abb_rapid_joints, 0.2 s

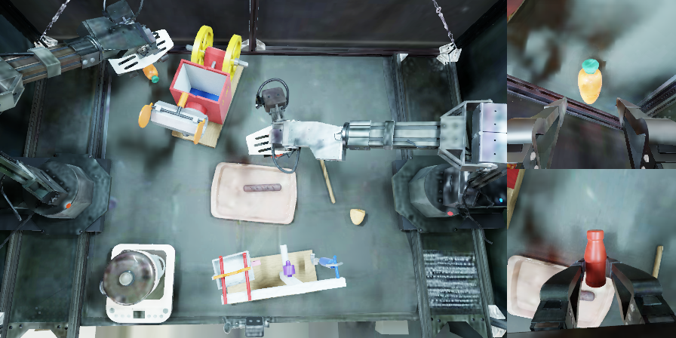R joints -11 17 10 -15 57 74, 120 -52 67, 24 5 -97, 23 -97 1, 27. L joints 51 9 25 28 52 -89, 338 285 78, 32 22 -92, -54 84 1, 53. Camera -122 33 850, 22 -4 -97, -1 -100 4
T_ROB_R: MoveAbsJ [-11.2,17.3,10.3,-15.1,56.9,74.1], vmax, fine, tool0;
T_ROB_R: g_MoveTo 27.1;
T_ROB_L: MoveAbsJ [50.9,9.4,24.5,28.2,52.4,-88.9], vmax, fine, tool0;
T_ROB_L: g_MoveTo 53.5;

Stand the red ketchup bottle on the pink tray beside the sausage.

T_ROB_R: MoveAbsJ [-7.1,20.2,4.4,-15.8,60.9,81.0], vmax, fine, tool0;
T_ROB_R: g_MoveTo 0.0;
T_ROB_L: g_MoveTo 54.6;
